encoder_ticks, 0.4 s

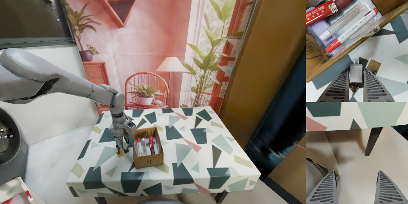R joints -98 -9 15 -114 6 -37 12, 242 -359 -182, 51 -1 -86, 0 -100 1, 119. L joints -51 28 142 -75 -31 3 -50, 549 216 25, 0 0 -100, -89 46 0, 41. Base. Camera 41 24 661, 85 2 -53, 1 -100 -1
933,1951,2219,751,2121,1628,2187,119,1463,2365,3664,1195,1698,2086,1482,41,0,0,2048

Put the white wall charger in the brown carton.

933,1951,2219,751,2121,1628,2187,119,1464,2365,3663,1200,1701,2079,1482,21,0,0,2048
